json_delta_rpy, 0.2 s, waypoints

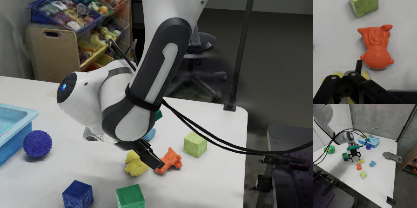R 503 -120 78, -42 -45 -79, -66 75 -8, 80. Camera 333 551 644, 21 -84 -50, -97 -24 0

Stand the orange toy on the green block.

{"arm": {"position": {"x": 2.2, "y": -11.0, "z": 6.4}, "rotation": {"roll": -1.8, "pitch": 0.4, "yaw": 0.6}, "grip": 0.91}}
